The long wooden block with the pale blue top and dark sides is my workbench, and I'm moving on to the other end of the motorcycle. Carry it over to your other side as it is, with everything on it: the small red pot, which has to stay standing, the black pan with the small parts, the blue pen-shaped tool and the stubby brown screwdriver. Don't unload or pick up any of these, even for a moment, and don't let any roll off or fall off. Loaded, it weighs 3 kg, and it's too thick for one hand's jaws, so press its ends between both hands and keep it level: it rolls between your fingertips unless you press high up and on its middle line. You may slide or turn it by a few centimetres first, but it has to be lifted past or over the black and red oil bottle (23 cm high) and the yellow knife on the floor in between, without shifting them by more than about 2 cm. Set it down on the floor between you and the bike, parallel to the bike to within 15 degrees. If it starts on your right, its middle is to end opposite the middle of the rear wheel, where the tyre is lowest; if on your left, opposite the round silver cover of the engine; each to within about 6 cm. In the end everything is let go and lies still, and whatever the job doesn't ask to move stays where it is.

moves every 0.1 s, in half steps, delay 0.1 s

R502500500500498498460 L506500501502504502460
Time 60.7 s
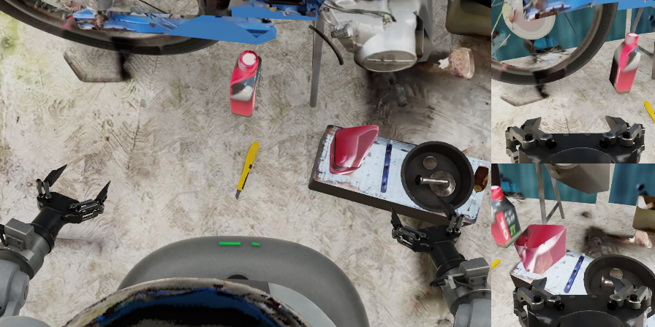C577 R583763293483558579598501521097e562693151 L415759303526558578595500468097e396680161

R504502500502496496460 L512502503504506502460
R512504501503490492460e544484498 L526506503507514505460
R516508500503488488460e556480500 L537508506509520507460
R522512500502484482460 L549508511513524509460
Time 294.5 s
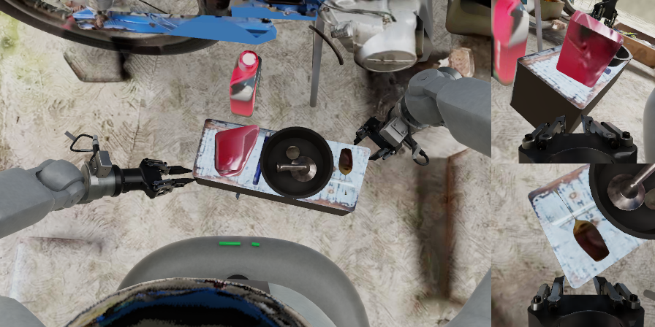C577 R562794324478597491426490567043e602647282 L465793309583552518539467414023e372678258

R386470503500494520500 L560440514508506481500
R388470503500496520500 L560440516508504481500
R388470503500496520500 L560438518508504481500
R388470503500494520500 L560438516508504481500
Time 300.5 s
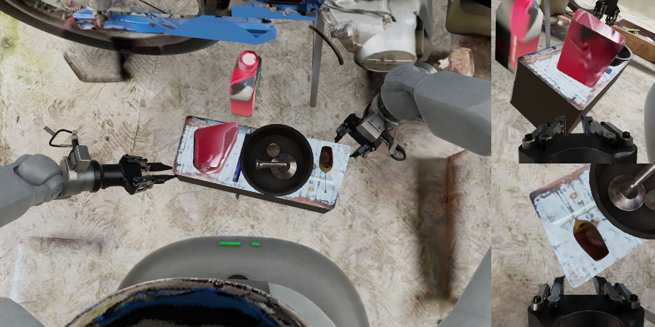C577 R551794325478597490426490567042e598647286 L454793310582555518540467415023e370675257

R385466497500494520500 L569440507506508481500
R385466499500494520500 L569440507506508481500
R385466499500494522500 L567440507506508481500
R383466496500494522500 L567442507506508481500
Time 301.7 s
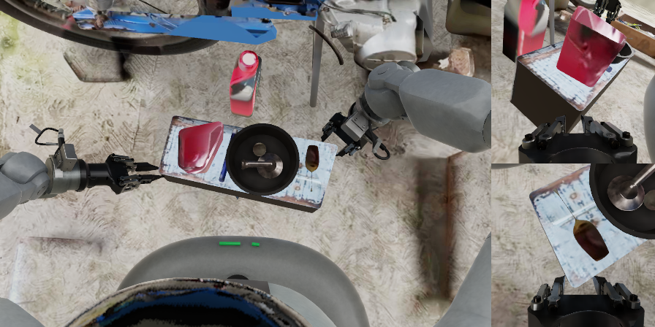C577 R543793325478597490426490566042e595648288 L446792310580557516541467415023e368672255

R381466496498494522500 L563444512506506481500
R381466494498494522500 L563446512506506481500
R381468494500496522500 L563446512506506481500
R381468494500496520500 L566446514506506481500
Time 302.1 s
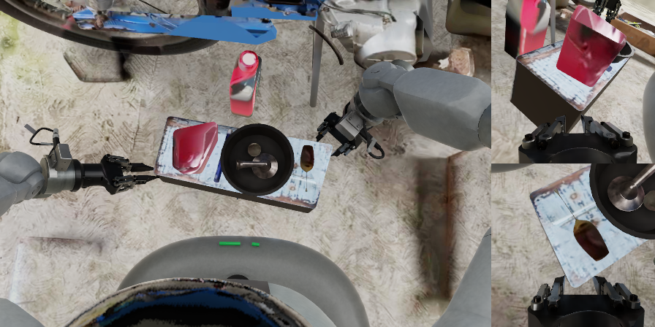C577 R540793325478597489426490566042e593648288 L444792309580558516541467415023e367672255

R381466494498494520500 L564446514506508481500
R381466494498494522500 L564446514506508481500
R381466494500494522500 L564448514508506481500
R383466494500494522500 L566448514508506481500
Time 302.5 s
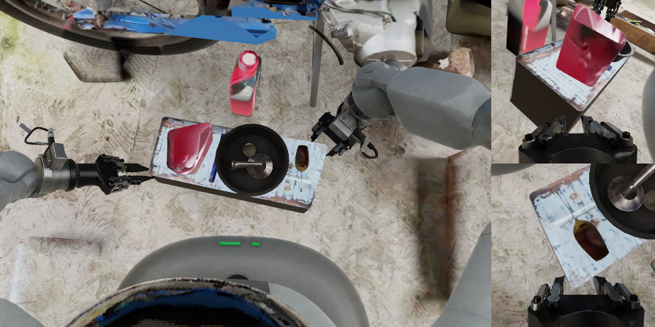C577 R537792325478597489425490566042e592648289 L441792309580559515541467415023e367671255

R381466492498496522500 L564448514506506481500
R380466490498496522500 L561448512506506481500
R381466492498494520500 L564448514506506481500
R381466494500494520500 L564448514506506481500
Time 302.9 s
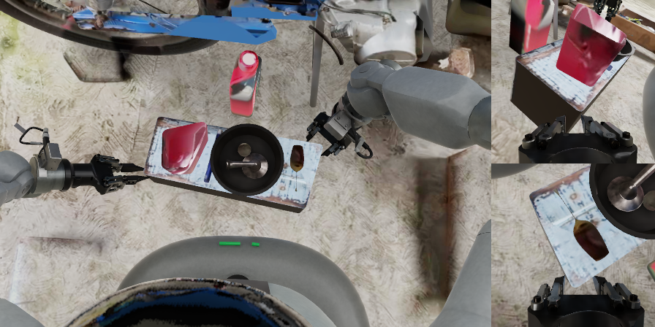C577 R534792325477597489426490566042e591648290 L438792309579559515541468415023e366670254

R383466492500494520500 L566448514506506481500
R383466492498494520500 L566448516506506481500
R382466490498494522500 L564448516506508481500
R382466490498494522500 L564450516506506481500
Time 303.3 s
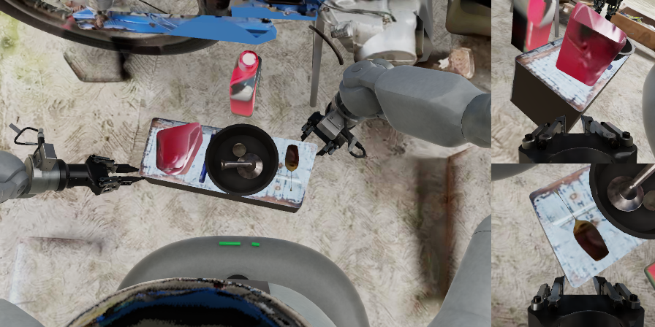C577 R531792325478597489425490566042e589648291 L435793308578560515541467415023e366670254

R383466492498496522500 L564450518508506481500
R381466492498496520500 L564450518508506481500
R383466492500494520500 L564450518506506481500
R383464492500494520500 L566450517506506481500
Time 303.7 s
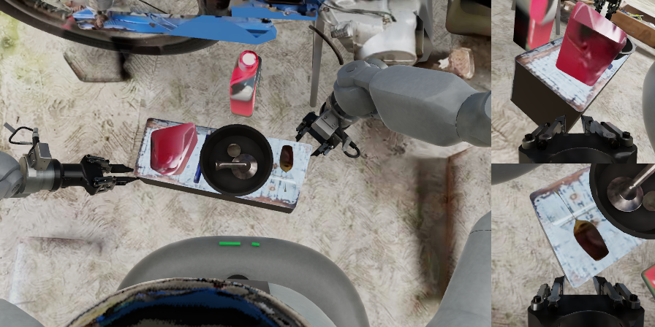C577 R528792325477597488425490566042e588649292 L432793308578561514541467415023e365669254

R385464491498494522500 L566450517506506481500
R382464490498494522500 L564450516506506481500
R382464490498494520500 L564450516506506481500
R382464490498494520500 L564452518506506481500
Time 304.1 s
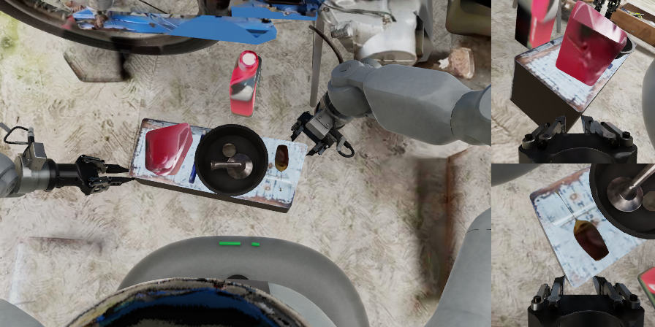C577 R525792325477597488425490565042e586649292 L429793308577562514542467415023e365669253

R382466490498496520500 L564452520508506481500
R384466489500496520500 L566450519508506481500
R384464489500494522500 L566450519508506481500
R384464489498494522500 L566452517506506481500
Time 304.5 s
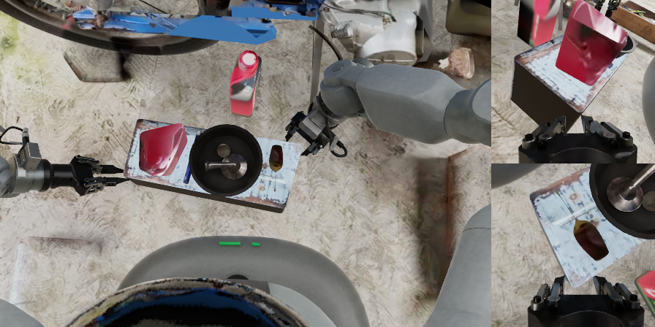C577 R522792325478597488425490565043e585650293 L426793308577563514542468415023e365668253

R382464488498494522500 L564452518506506481500
R382464488498494520500 L564452520508506481500
R384464489498494520500 L564452520508506481500
R384464487498494520500 L564452520508506481500
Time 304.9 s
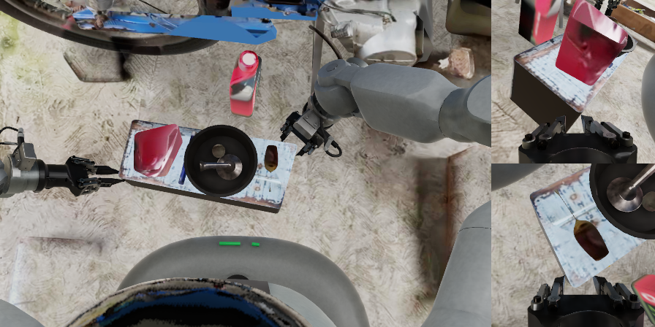C577 R519792325477597488424490565043e583650294 L423793307576564513542467415023e364667253

R384464487498496520500 L566452519508506481500
R386464487498496520500e484510506 L566454521506506481500
R386464485498494520500e484512506 L566454519506506481500
R384464489500494522500 L566454521508506481500
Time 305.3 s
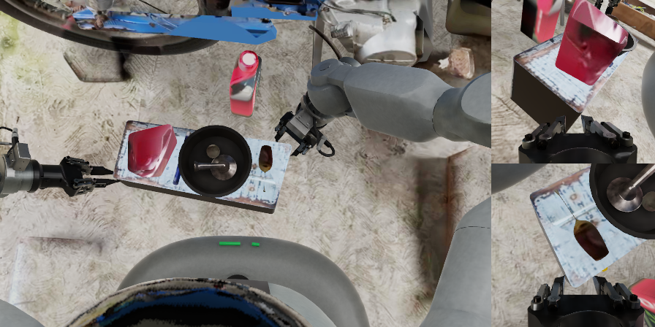C577 R516792325478597488424491565043e582651294 L420793307575565513542467415023e364667252

R386464489500494522500 L567454523508506481500
R384464487498494520500 L564454522508506481500
R384464487498494520500 L564454522508504481500
R384464487498496520500 L565456524508504481500
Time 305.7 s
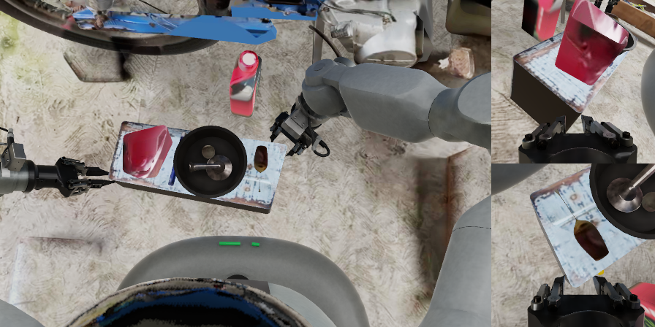C577 R513792325477597488424490564043e581652294 L418793306575565513543467416023e364667252

R386466485498496520500 L566458521508506481500
R386466485498494520500 L566460519506506481500
R386466485498494520500 L566462519506506481500
R386466483498494520500e482514504 L568464519506506481500
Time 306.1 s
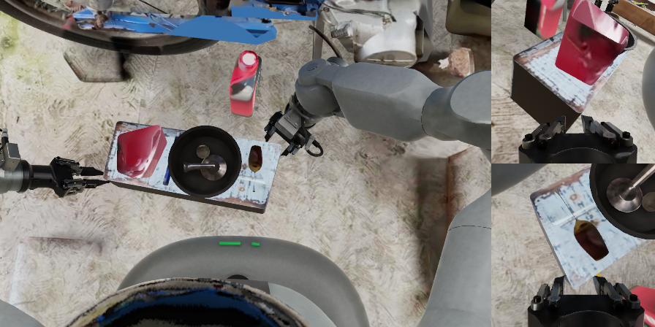C577 R510792325477597488424490564043e579653295 L415793306574566512543468416023e363666252

R390468483498494520500e484516502 L570466521508504481500
R392468487498494520500 L575468523508504481500
R396470486498494520500 L579470524508504479500
R398472488498494520500 L579472526508504479500
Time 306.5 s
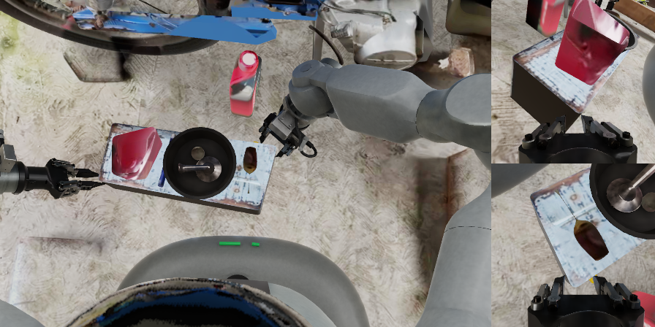C577 R508793324477596487424490564043e578655295 L412794305573567512543468416023e364667252

R400472486498494520500 L581472524508506479500
R402472486498494520500 L583472524508506479500
R420476488500496518500e496514498 L574476519506504483500
R435482488500496516500e502516496 L566480516505504485500
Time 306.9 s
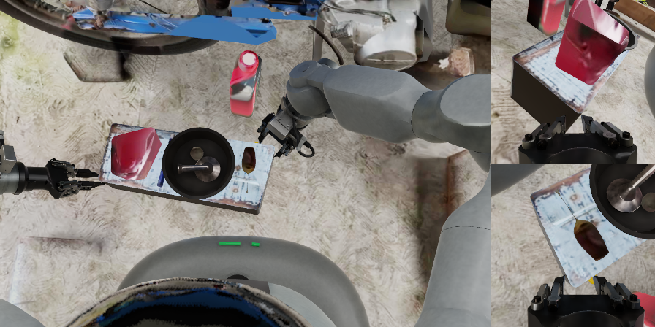C577 R507794324477597487423491564043e577656295 L411796306574566512543468416023e365669253

R443486490500498516500 L562484514505504487500
R451488491499498514500 L556486513505502487500
R457490492499498512500 L551488511503502490500
R461490492499498510500 L547490511503502492500
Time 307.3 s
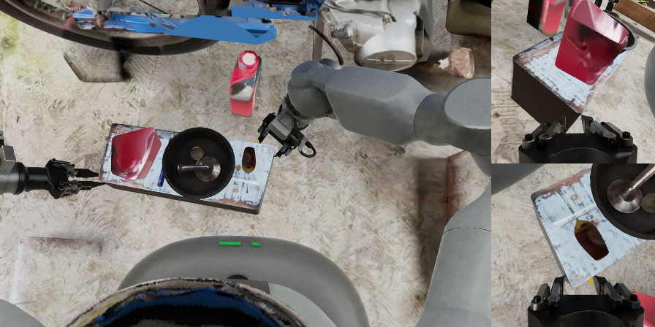C577 R507794324476596487423490563043e578657294 L412796306574566513543468416023e365669253

R467492493499500508500 L543490510503502492500
R471494493499500508500 L541492510503502492500
R477494494499500506500 L537494510501502494500
R481496496 L533494509501500494500
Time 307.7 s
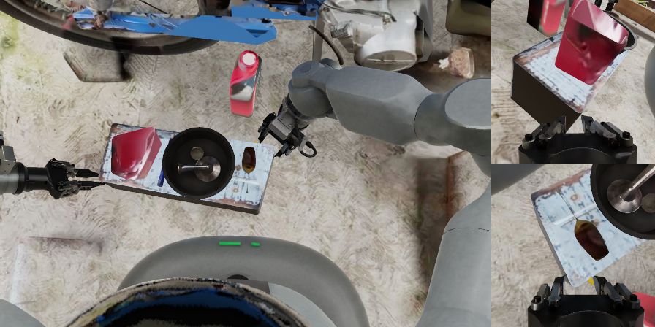C577 R507794324476596487423489563043e579658294 L412796306574566513543468416023e365669253

R483498496e507510493 L533494509501500494500
R483496494e508510495 L533494509501500494500
R481496494 L533494509501500494500
R481496494 L533494509501500494500
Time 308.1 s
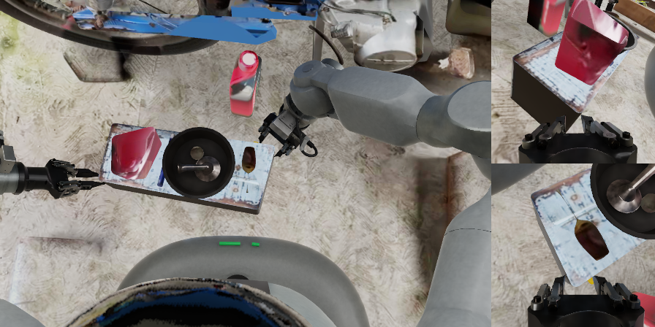C577 R507794325475596487424489564042e579658293 L412796306574566513543468416023e365669253

R481496494 L533494509503500494500
R481496494 L533494509503500494500
R481496494 L533494509501502494500
R481496494 L533494509
R481496494 L533494509
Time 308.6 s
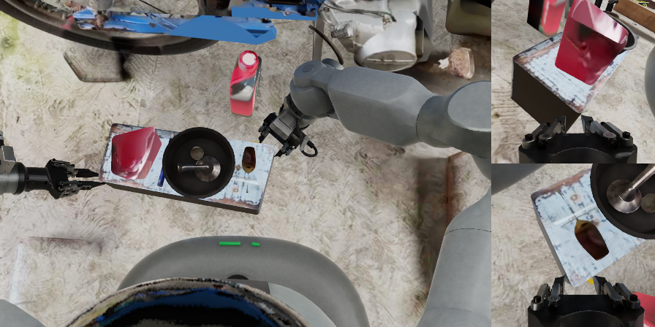C577 R507794325475596487424489564042e579658293 L412796306574566513543468416023e365669253

R481496494 L533494509
R481496494 L533494509
R481496494 L533494509
R481496494 L533494509
R481496494 L533494509
R490496499500500502514 L514496503502500498514
R496498502 L500500500500500500500
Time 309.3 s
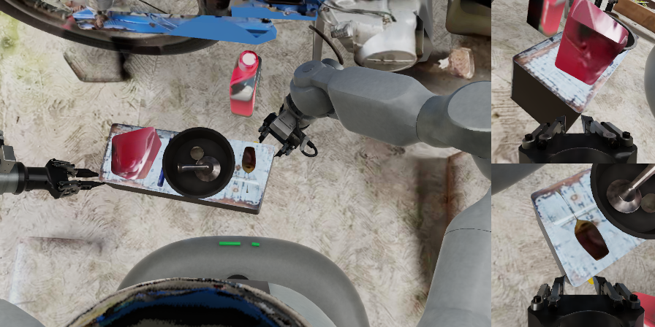C577 R507794325475596487424489564044e579658293 L412796306574566513543468416024e365669253

R498498502 L498498498500500500496
R504502504500500498492 L494500499500492502491
R509504505502502496490 L492504499501486506493
R509508505501502494493 L498504496499482508500
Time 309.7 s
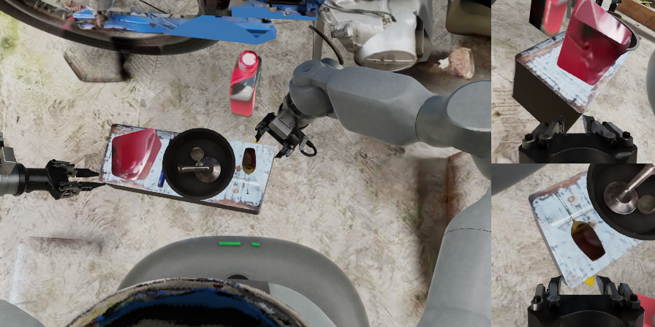C577 R506794325475596487424489563050e579659293 L411797306573567515546469417027e364668252

R504510504 L503504494497480508500
R502510502502502496500 L507504493499482506500
R502508502502502496500 L510502495498484504500
R498504498 L510500497498490502500
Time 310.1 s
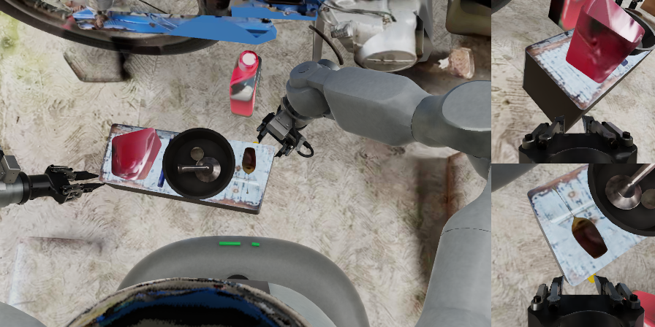C577 R507795325478597488424490564047e578659294 L410798306566571524559471424026e361664248

R496504496 L512496501
R489500495 L514496503
R485498493e504512496 L516496502500502498500
R479498492500498502500e503514494 L517494504
